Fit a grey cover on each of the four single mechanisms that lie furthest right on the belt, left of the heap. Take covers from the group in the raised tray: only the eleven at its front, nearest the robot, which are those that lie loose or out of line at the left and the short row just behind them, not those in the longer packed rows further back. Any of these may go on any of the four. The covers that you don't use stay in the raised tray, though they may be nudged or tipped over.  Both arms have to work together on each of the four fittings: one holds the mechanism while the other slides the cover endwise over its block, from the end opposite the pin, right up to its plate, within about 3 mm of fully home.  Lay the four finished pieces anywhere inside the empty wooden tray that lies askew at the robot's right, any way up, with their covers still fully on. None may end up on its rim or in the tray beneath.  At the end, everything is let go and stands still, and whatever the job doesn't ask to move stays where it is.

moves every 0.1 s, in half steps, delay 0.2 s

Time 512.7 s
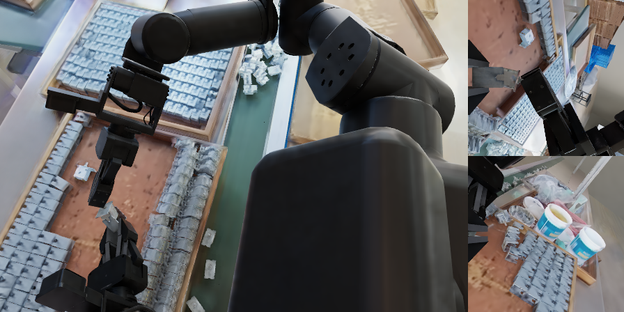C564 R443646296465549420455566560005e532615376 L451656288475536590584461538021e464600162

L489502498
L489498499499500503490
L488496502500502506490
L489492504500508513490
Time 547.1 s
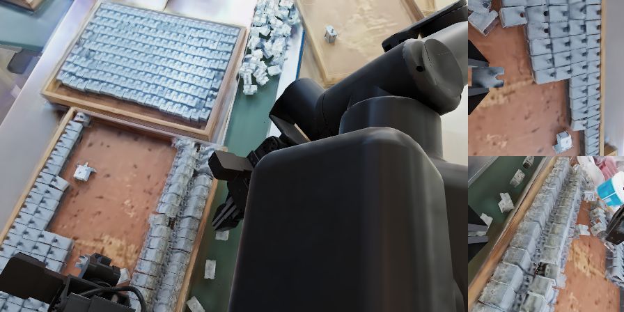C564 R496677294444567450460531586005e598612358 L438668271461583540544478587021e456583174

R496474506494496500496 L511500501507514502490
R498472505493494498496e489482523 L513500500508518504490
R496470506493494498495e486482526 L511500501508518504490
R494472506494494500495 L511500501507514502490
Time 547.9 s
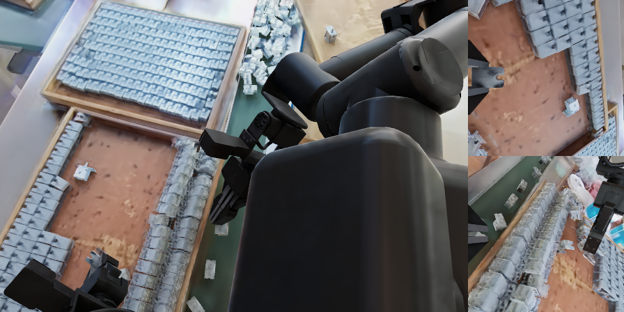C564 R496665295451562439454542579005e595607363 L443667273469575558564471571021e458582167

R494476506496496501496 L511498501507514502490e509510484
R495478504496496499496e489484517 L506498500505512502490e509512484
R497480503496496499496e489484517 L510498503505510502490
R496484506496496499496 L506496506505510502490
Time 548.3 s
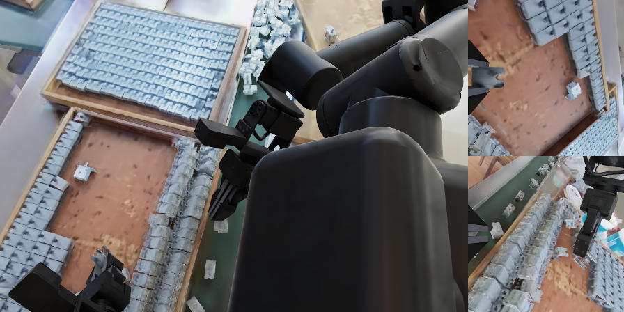C564 R495660295454559434452546575005e594606365 L445667273474572564572470562021e460582164

R498484505 L510498503504510501490
R496486506498498501496 L506500500504508501490
R497488503 L504500499503506501490
R497482503496496499495 L508494506505510502490
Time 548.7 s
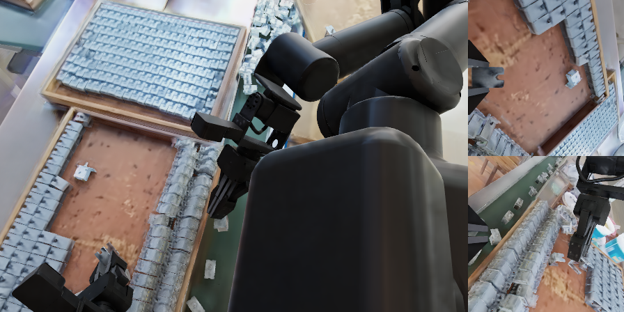C564 R495657296456558431451549572005e592604367 L447666274478569569577469556021e461583163

R497472503491494499495 L514488510508516504490
R493470509491494499495 L517486511508516504490
R493474509494496500495 L516488509505514502490
R494486506 L510494505503508501490
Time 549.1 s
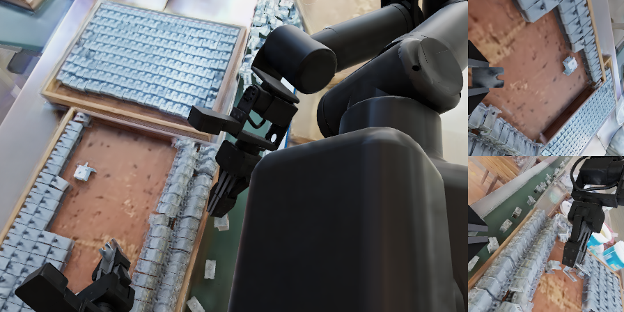C564 R496653295459555427449552568005e592603368 L449664275482566573581468549021e461583162

R495496504e494492506
Re496492506
hold
hold
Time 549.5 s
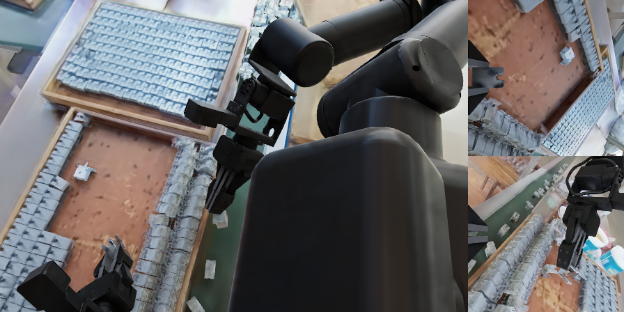C564 R495650296460553425448554566005e590602369 L450663276486564575584468543021e461582162

R497498503
hold
hold
hold
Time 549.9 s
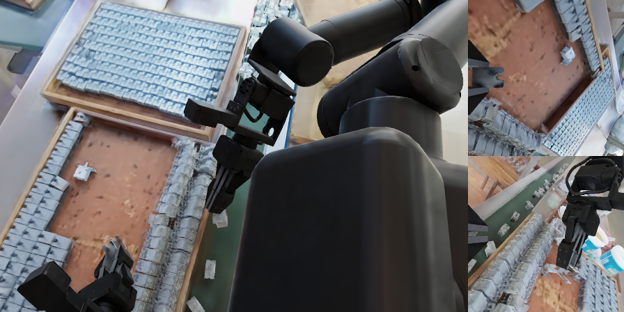C564 R495650296460553425448554566005e590602370 L451663276486564575584468543021e461582162

R497500503e498502501
R491504510500502500495e496510499
R479508518500504500496e492524496
R469514526500506500495e489538493
R457514530500508500495e483548489
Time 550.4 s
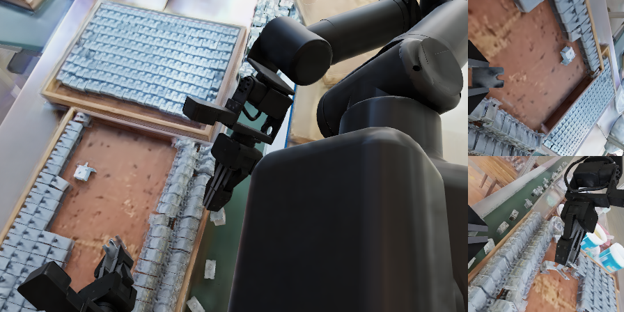C564 R493651298459553426449554567005e590603370 L451663276486564575584468543021e461582162

R450514532498508501495e476556487
R442512533497508503496e469562485
R436512530494508502496e459566485
R431508522492506501495e446568485
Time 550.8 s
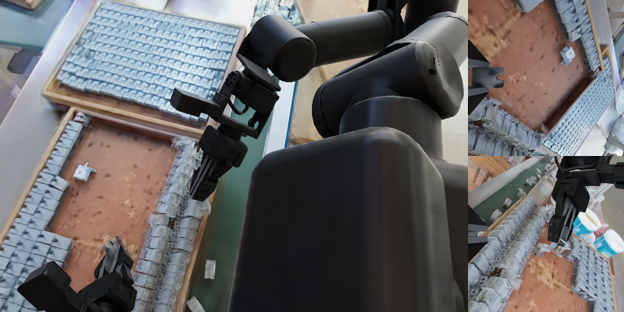C564 R485654304456553428453555569005e585613368 L451663276486564575584468543021e461582162

R427502515492502501495e433568485
R424496505491500503495e421566485
R420490496491496503495e413560486
R425488486490492501495e402550487
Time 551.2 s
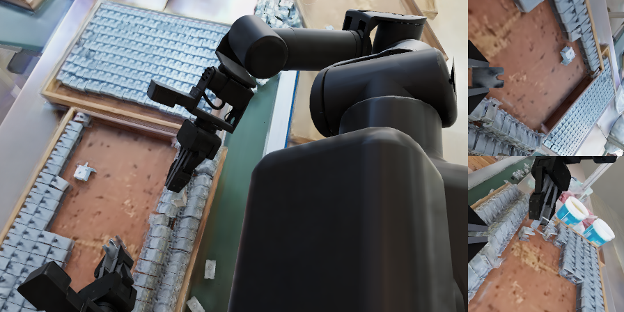C564 R472656308453549427456559568005e574626365 L451663276486564575584468543021e461582162

R425480477492490501496e396540487
R429474472494488500496e394530488
R434468468494486502495e397518489
R440468468496486501496e403508489
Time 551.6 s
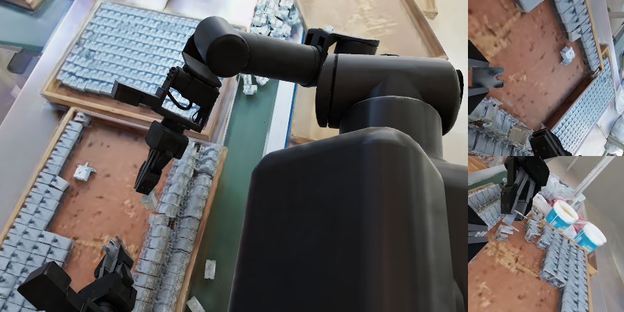C564 R458654306458545421453563561005e556635362 L451663276486564575584468543021e461582162

R451470468497486499495e409502489
R459470472500486500495e421496491
R466472476500488500495e436492492
R476478481502492499496e452492495
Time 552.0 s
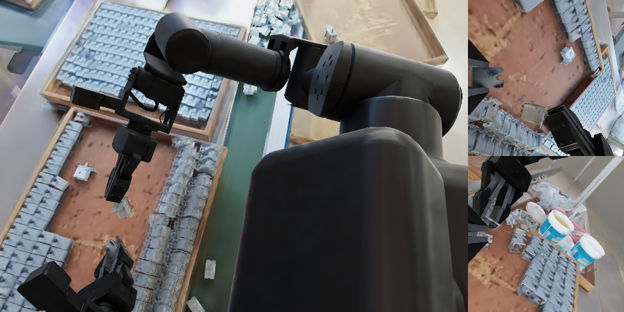C564 R448650300465543417448565555005e540637360 L451663276486564575584468543021e461582162

R487486487e473494496
R494494496e489498499
hold
hold
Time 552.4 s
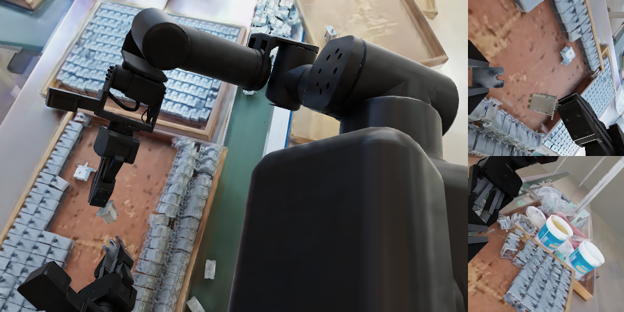C564 R443645296470544415445565553005e530636359 L451663276486564575584468543021e461582162

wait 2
L507494508
L512488517
L514484523
L514484523
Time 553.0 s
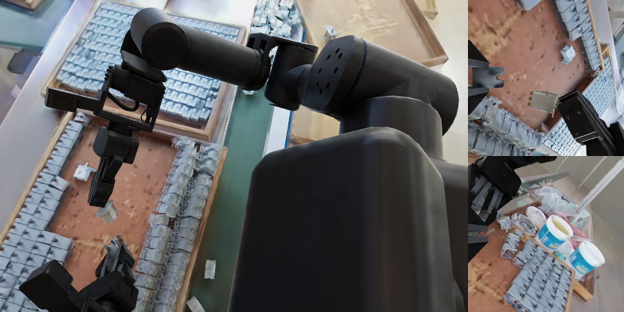C564 R443645296470544415445565553005e529636359 L452662277486565575584468543021e461582163

L509490514
L500488513
L494484515
L492482513
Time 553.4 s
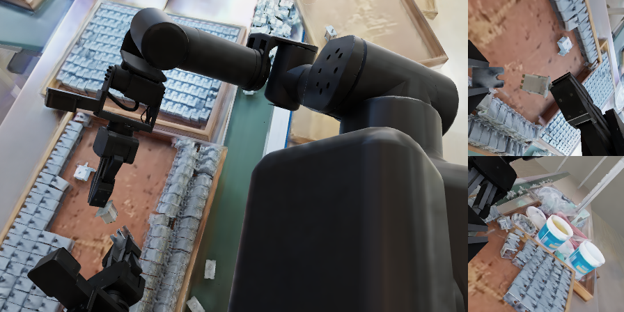C564 R443645296470544415445565553005e529636359 L454660280486564575585468543021e460582165

L491484510
L490488508
L491490510
L493496509501500504490e499508503
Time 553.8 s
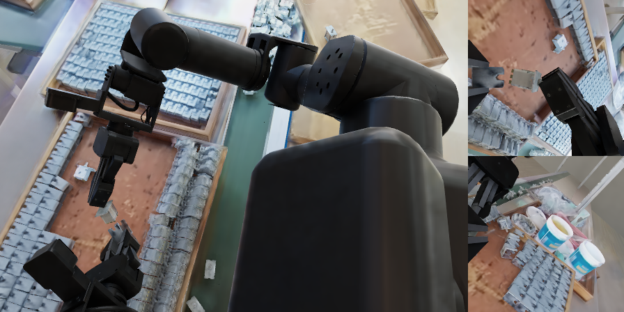C564 R443645296470544415445565553005e529636359 L454657283486564575584468543021e459581166

L494502508e499512503
L496506506504498501490
L494504508507498502490
L494504508518494504490
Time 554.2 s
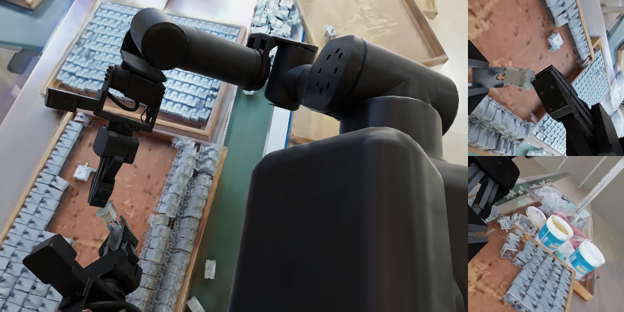C564 R443646296470544415445565553005e529636359 L453657285486563576585468542021e458582167

R501498497 L496504508526492508490
R503498497 L499508503527492505490
L499506504525494504490
L499504503523494505490
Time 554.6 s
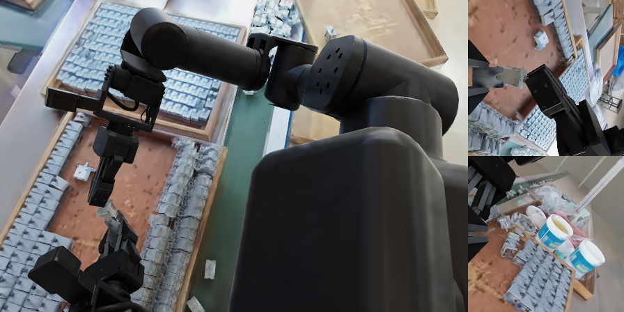C564 R443646297470544415445565553005e529636359 L452657287480550584585467540021e460589165

L499502503523494505490e518552490
L497502503511496502490e511534494
L493498504
L489494504
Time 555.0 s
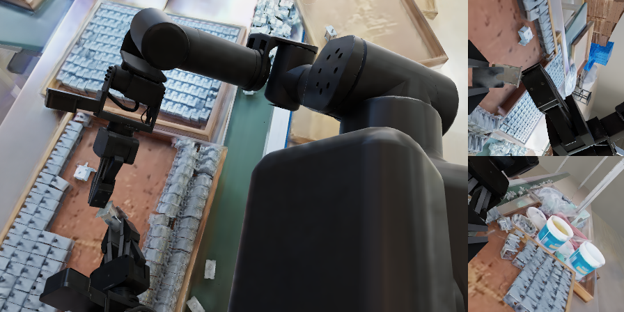C564 R443645296470544415445565553005e529636359 L452656288476535591585464537021e462598164

L485498501
L487500498
L487500498
L485500499
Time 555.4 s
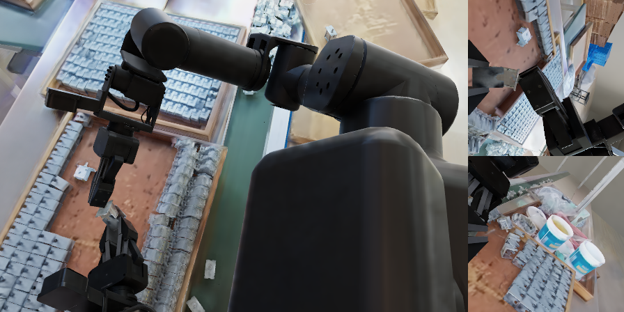C564 R443645296470544415445565553005e529636359 L451656289475534591585463537021e463599164

L482500498
L487496500499500503490
L488494502500502506490
L489490504500508513490
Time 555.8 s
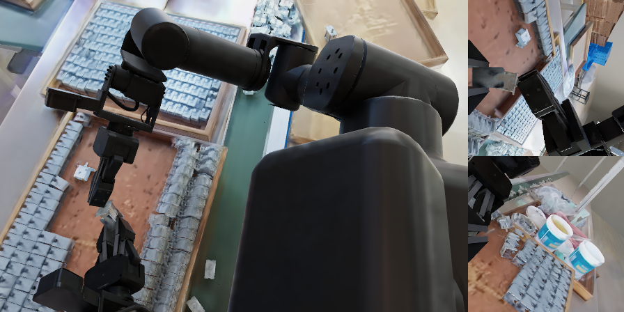C564 R443645296470544415445565553005e529636359 L450656289476534591585463537021e463598164

L491490505498512518490
L492490507496514520490
L494490508496514520490
L496494506498508511490
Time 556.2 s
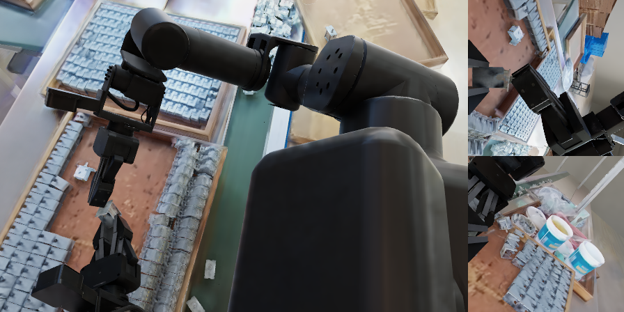C564 R443645296470544415445565553005e529636359 L449654290479533592591472531021e462597164

L495494504
L497494503
L497494503
L497494503
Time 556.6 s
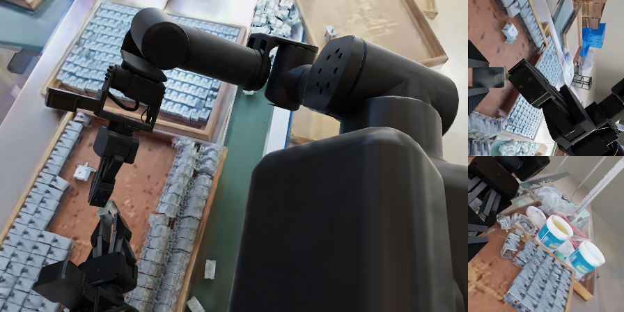C564 R443645296470544415445565553005e529636359 L449654290482533593594478527021e461595165

L497494503
L497494503
L497494503
L497494503
L497494503
L497494503
L497494503
L497494503
R499500498500498500535 L499498498
R499500498500498500534 L502502495
R497502503497490510527e513470538 L501506491506510494490
R496502506491480518510e515458550 L501506491509520484490
R503510508492476520500 L490506489508522480490
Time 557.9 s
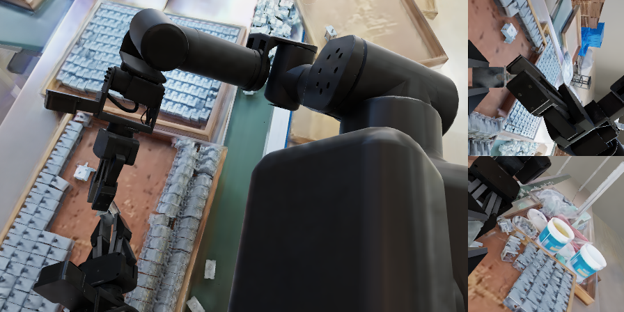C564 R443645295472542414443565550033e529635359 L449654290484532593594477524021e461595165

R503506501492474520500 L490500491510522480490
R501506502492474520500 L487498494511522482490
R501504502491474518500 L490500495511524482490
R501504504491476518500 L490502495511524482490
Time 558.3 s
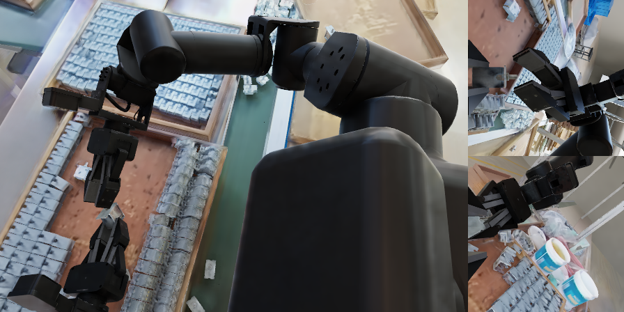C564 R443645296481532407428559536039e531629366 L450654289503526596593464507021e462596164

R498502505490476520500 L488502496511524482490e495522521
R497504503496486512500 L485496501505512490490e498514511
R496504499 L480488505
L485482505
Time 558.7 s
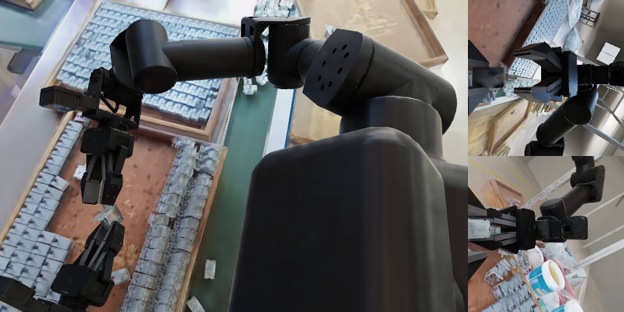C564 R444645296495523403415550516039e528628366 L449653288525516595586451485021e460598168

L487484505
L489484504
L491486503
L491486503
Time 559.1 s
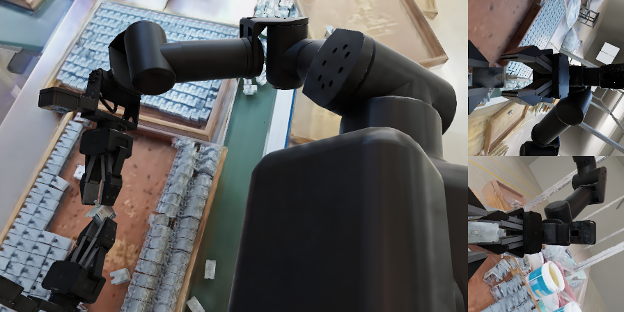C564 R444645296496523403414549515039e527628366 L447651289525515596586450485021e460597169

L492488503
L494492502
L494492502
L494492502
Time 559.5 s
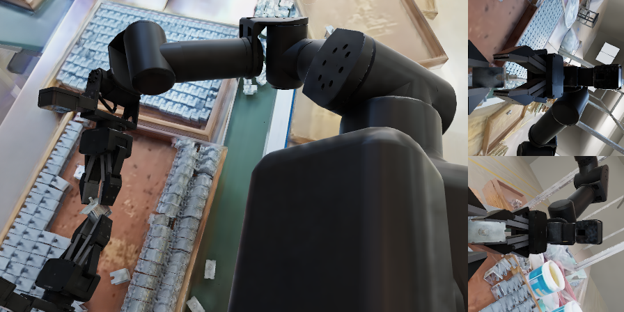C564 R443645296496523403414549515039e527628366 L445648289525515596586451486021e459596169

L492492503
L492492503
L492492503
L494492500
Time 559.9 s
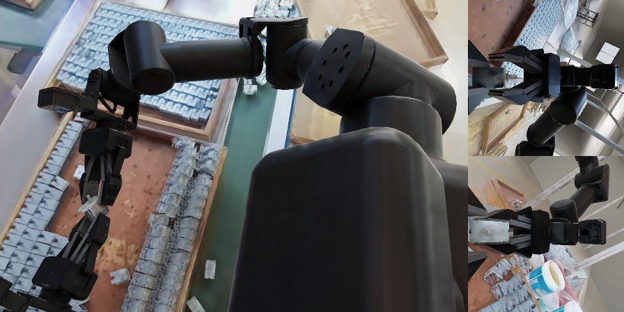C564 R443645296496523403414549515039e527628366 L444647290525515596586450485021e459595169

L494494500
L494492500
L494494502
R500500500500500500495 L494494502
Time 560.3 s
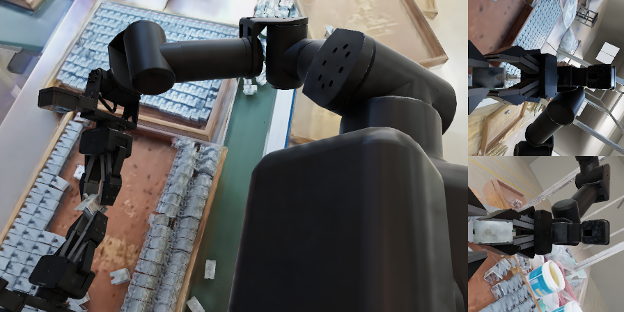C564 R443645296496523403414549515039e527628366 L444646290525515596586450485021e459595169

R500500500500500500495 L494494502
L492492501
L494492500
L494496500
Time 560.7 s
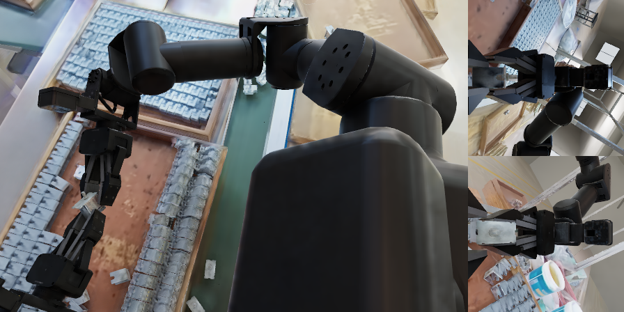C564 R443645296496523403414549515035e527628366 L443645291525515596586450485021e458594170

L496498501
R500500500500500500466
R500500500500500500466
R500500500500500500477
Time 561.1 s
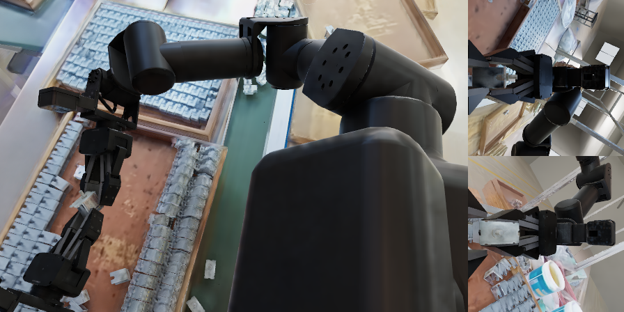C564 R443645296496523403414549515029e527628366 L443644291525515596586451485021e458594170

R500500500500500500480
R500500500500500500480
R500500500500500500480
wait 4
L499498498500500500526
L499498498500500500526
L499498496500500500522
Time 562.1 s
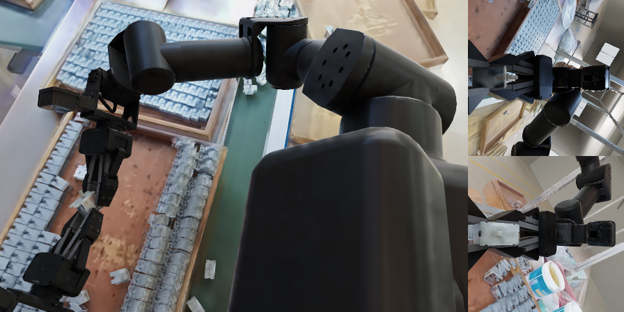C564 R443645296496523403414549515021e527628366 L442644291525515596586450486021e458594170

L499502492499500498506
L498502488
L498502488
L500502487
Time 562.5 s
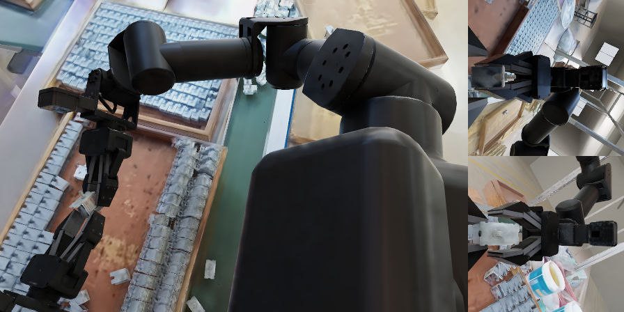C564 R443645296496523403414549515021e527628366 L442643290525515596586450486045e459594169

L501502489
L501504489
L499504492
L499498485
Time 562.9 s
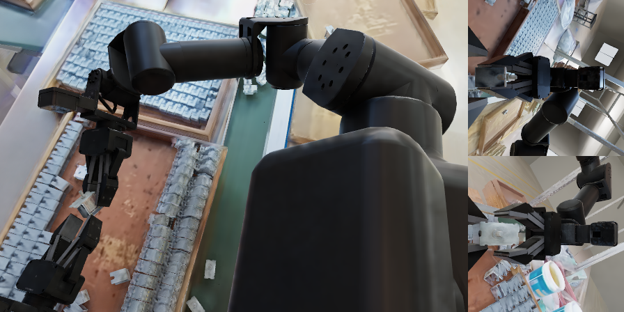C564 R443645296496523403414549515021e527628366 L441643288525515596585450486045e459593167

L497492478
L495492480
L499498490
L503502497
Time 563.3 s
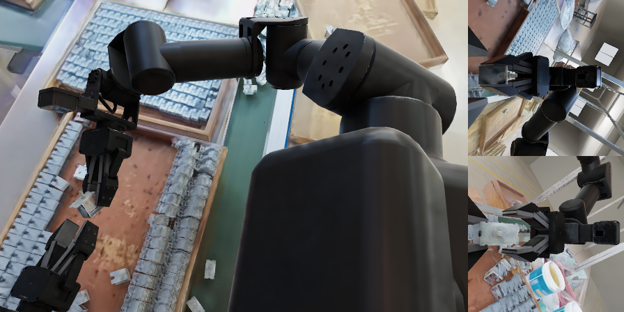C564 R443645296496523403414549515021e527628366 L440641285525515596585450486045e460592166

L504504499
L502506499
L501506497
L501506497
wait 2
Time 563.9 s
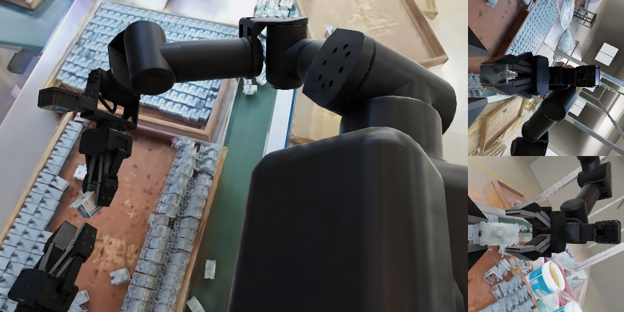C564 R443645296496523403414549515021e527628366 L440641284525515596585450486045e460591165

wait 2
R498500505e502500499
R488502515501506502490e504502499
R475504532503514503490e508504497
R464506548506520504490e511508496
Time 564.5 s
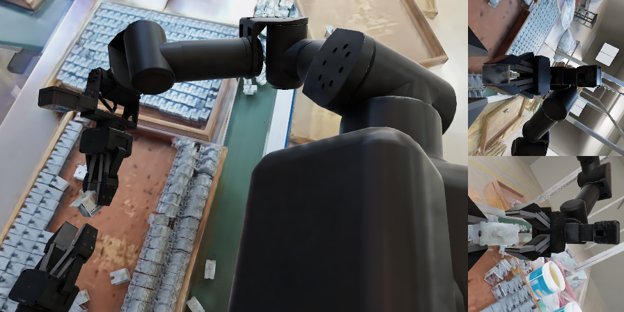C564 R443645296496523403414549515021e527628366 L441641284525515596585450486045e460592165

R456508568508526504490e513510495
R452510587508532504490e518510496
R450514608508538504490e522512497
R453518628509544501490e526514495
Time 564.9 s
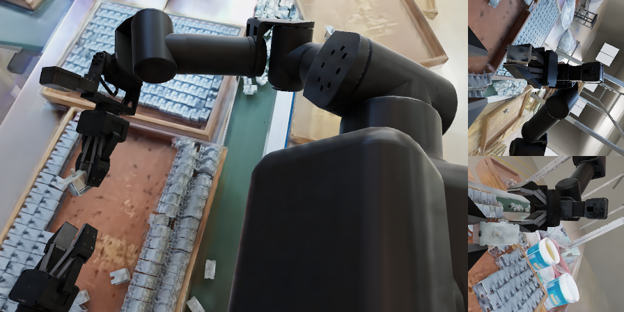C564 R437646306483526405415545528021e529629365 L441641284525515596585450486045e460592165

R461524651511548501490e530514494
R473528672512552498490e533514493
R490534692511558496490e538516493
R513540709511562494490e542516492
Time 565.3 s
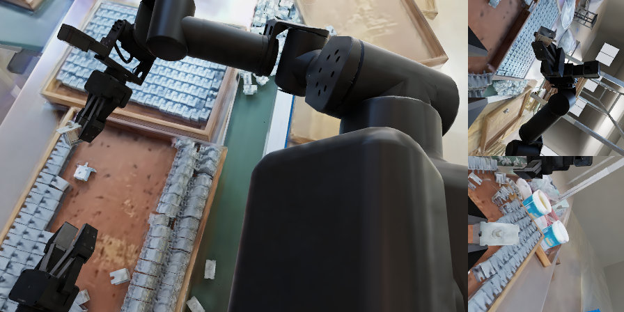C564 R427650336452534419430540559021e535632364 L441641284525515596585450486045e460592165

R543550722511564490490e546514493
R573556729510566486490e548512492
R605562730509568484490e552512491
R640566727509570482490e555512487
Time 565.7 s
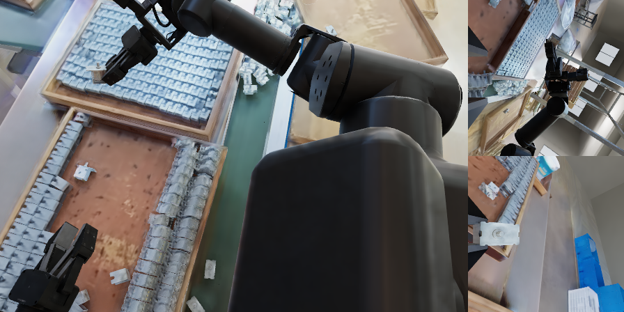C564 R431658379425543451464536586021e543635363 L441641284525515596585450486045e460592165

R674570717507570478490e557510487
R704568700505568477490e557506487
R731566679504568475490e559504486
R749562653504568473490e558502484
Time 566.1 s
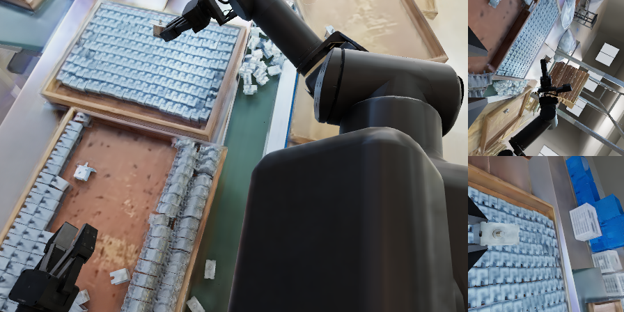C564 R461671425418556494514531594021e554637361 L441641284525515596585450486045e460592165

R762554623502564474490e557500482
R768546596500560477490e555498483
R768538571500558477490e554496484
R759530544498556475490e551494482
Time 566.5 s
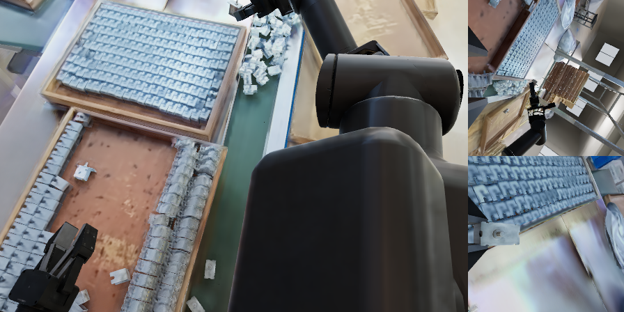C564 R511683454435570531559521578021e565637358 L441641284525515596585450486045e460592165

R741520523497550478490e545492484
R720512505498544482490e541492484
R694510492499540484490e537494483
R666506485497534486490e531494485
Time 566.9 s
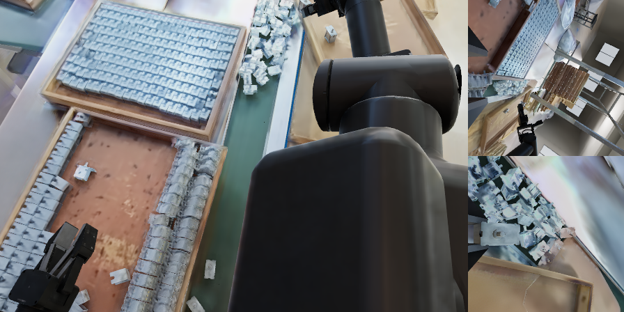C564 R561688463462578549586510550021e574635355 L441641284525515596585450486045e460592165

R631502482498526488490e524494490
R594500484499518490490e518496492
R555502487498510494490e511498494
R523500494e504498499
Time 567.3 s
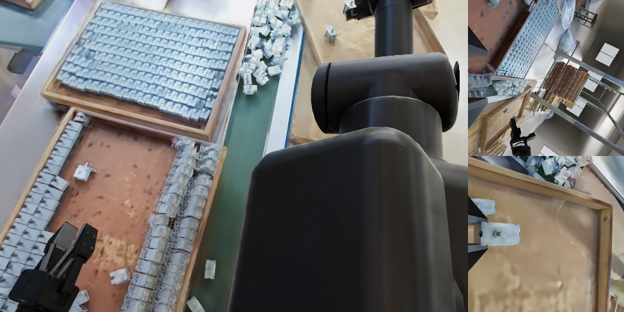C564 R592688460481582555595501531021e580634353 L441641284525515596585450486045e460592165

R508502497
hold
hold
hold
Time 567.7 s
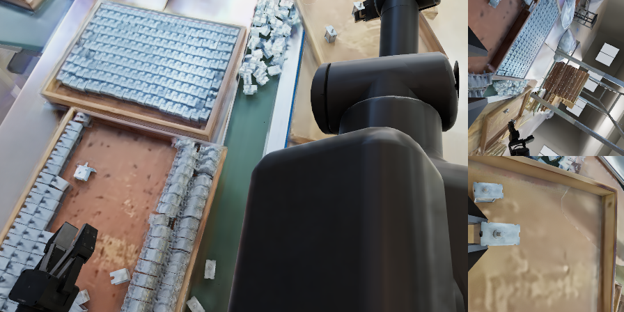C564 R596688459484582555596500528021e581634352 L441641284525515596585450486045e461591165

hold
R500512500 L496506495494494500500
R500524500 L492512490485486499500
R499520498 L496506493489490499500
R497522499 L498504494491490499500
R496528501 L495512491484484497500
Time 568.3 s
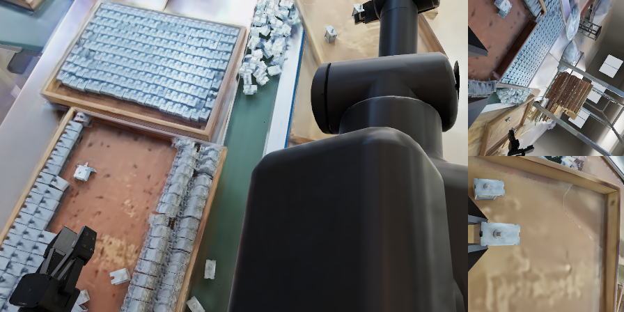C564 R597690460484582555596500528021e581634352 L440644283520521596586449493045e461590163

R496522499 L497504492489490498500
R494518500 L498502494491490499500
R494524502 L493510492487484498500
R496522499 L497506492491490499500
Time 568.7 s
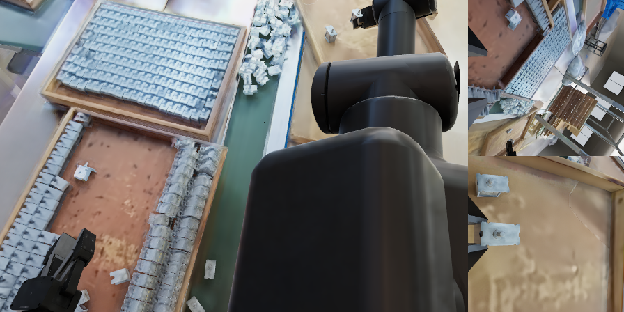C564 R597695459485582555596500527021e580635352 L439645281512529595585448506045e463588160

R496520499 L497504492489490499500
R494524502 L494512489484484497500
R494520500 L498504494491490499500
R494520500 L498506494491490499500
